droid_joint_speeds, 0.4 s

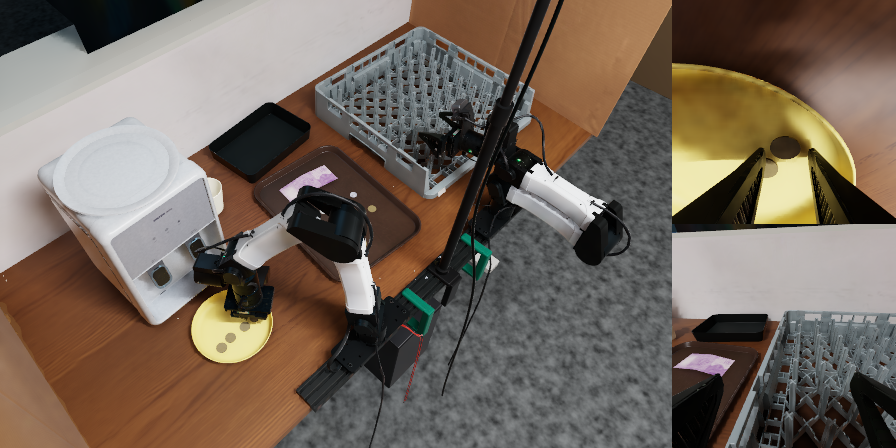R joints -1 1 1 -5 -8 1, 242 -233 188, 99 11 -8, 11 -99 -2, 93. L joints 33 101 52 -43 0 84, 225 405 19, -2 1 -100, -76 -65 1, 32. Camera -302 672 1134, 42 -42 -80, -70 -71 1

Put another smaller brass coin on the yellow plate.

[0.00, 0.00, 0.00, 0.00, 0.00, 0.00, 0.00, -0.23, -0.29, 0.04, -0.26, -0.01, -0.23, 0.66]
